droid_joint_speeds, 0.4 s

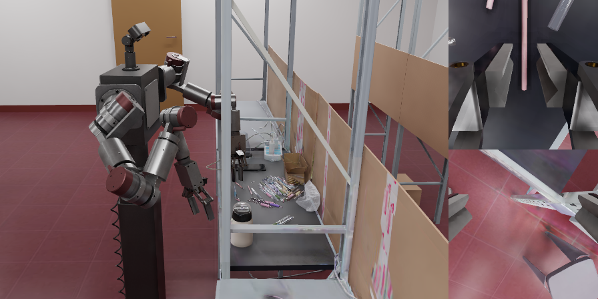R joints 135 -27 -88 -123 84 130 12, 313 -471 136, 30 -1 -95, 63 -75 21, 82. L joints 18 88 -16 -76 -65 89 -28, 378 98 32, 7 -12 -99, -84 -54 1, 21. Camera 519 -1775 855, -10 93 -34, 99 11 0

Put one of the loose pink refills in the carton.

[0.00, 0.00, 0.00, 0.00, 0.00, 0.00, 0.00, 0.01, 0.05, 0.00, 0.04, 0.03, 0.04, -0.06, 0.02, 0.76]
